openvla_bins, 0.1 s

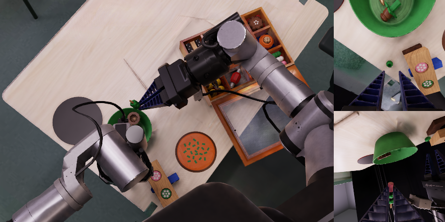R -62 -13 1028, -78 51 37, 32 82 -47, 10. L -91 167 1035, 2 25 97, 100 -7 0, 30. Camera 1105, 0 -27 -96

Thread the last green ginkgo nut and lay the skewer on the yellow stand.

128 127 128 128 128 128 0 128 130 130 126 128 129 75
